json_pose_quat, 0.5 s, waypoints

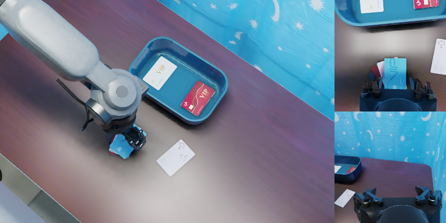R 295 -335 228, 78 22 -59, 27 -96 0, 89. L 315 44 34, -1 0 -100, 0 -100 0, 64. Camera 166 -211 1092, 24 20 -95, 64 -77 0
{"right": {"position": [0.295, -0.335, 0.228], "rotation": [0.063, -0.882, -0.122, -0.450], "gripper": 0.089}, "left": {"position": [0.315, 0.044, 0.034], "rotation": [0.002, 1.000, 0.001, -0.004], "gripper": 0.064}}

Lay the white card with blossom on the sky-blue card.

{"left": {"position": [0.360, -0.075, 0.061], "rotation": [0.005, 0.997, -0.074, 0.002], "gripper": 0.066}}
